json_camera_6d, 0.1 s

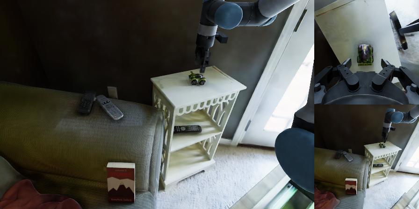R 203 -179 826, -4 79 61, 6 61 -79, 85. Camera 441, 4 -79 -61
{"arm": {"position": [0.203, -0.179, 0.826], "rotation": [0.997, -0.007, 0.074, 0.062, 0.613, -0.787], "gripper": 0.085}}

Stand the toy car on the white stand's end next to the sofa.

{"arm": {"position": [0.202, -0.173, 0.834], "rotation": [0.998, 0.003, 0.056, 0.042, 0.614, -0.789], "gripper": 0.085}}
